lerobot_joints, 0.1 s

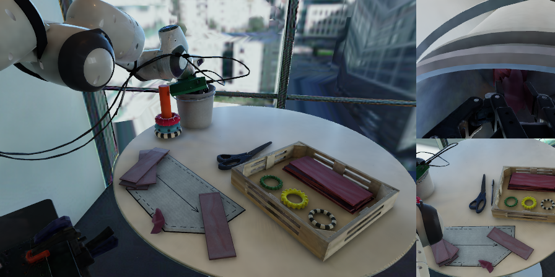R joints 23 74 10 -42 -19 138 -16, 800 400 68, 38 10 -92, -75 62 -24, 28. Camera 202 -431 463, 54 69 -47, 78 -62 -1
{"j1.pos": 23.2, "j2.pos": 73.9, "j3.pos": 9.8, "j4.pos": -42.2, "j5.pos": -19.0, "j6.pos": 138.3, "j7.pos": -15.7, "grip.pos": 32}

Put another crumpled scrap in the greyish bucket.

{"j1.pos": 22.7, "j2.pos": 75.3, "j3.pos": 10.2, "j4.pos": -38.9, "j5.pos": -17.5, "j6.pos": 137.1, "j7.pos": -18.5, "grip.pos": 0}
